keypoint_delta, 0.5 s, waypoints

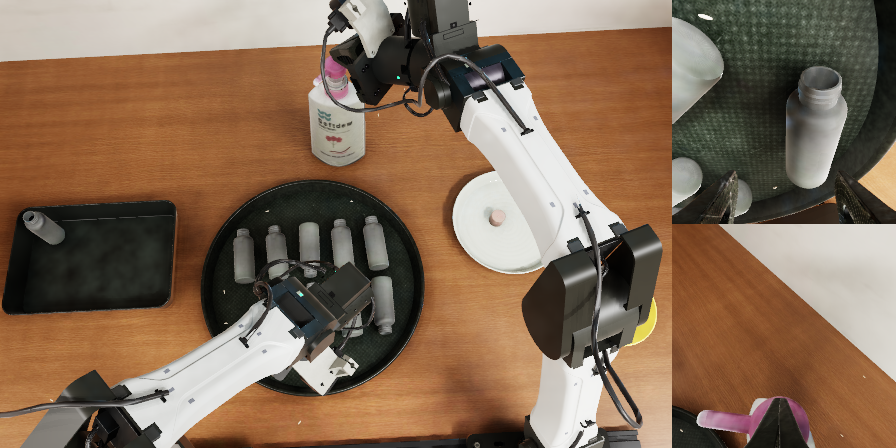R -10 615 492, -70 51 49, 57 0 82, 0. L -107 824 157, -29 94 19, -60 -2 -80, 48. Camera 891, -2 93 37, 100 2 0

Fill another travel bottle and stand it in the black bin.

R500500500497500497502500504 L502528495482489477487506483
